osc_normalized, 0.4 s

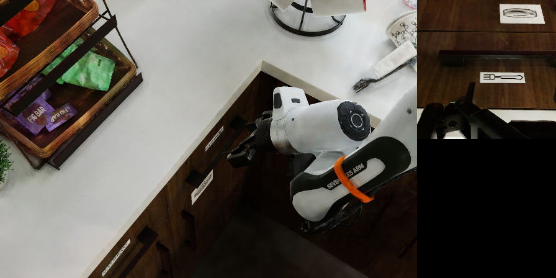R 641 99 -45, 54 34 -77, -53 85 0, 88. Camera 79 403 920, 51 -21 -83, -39 -92 0

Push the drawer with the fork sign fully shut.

done
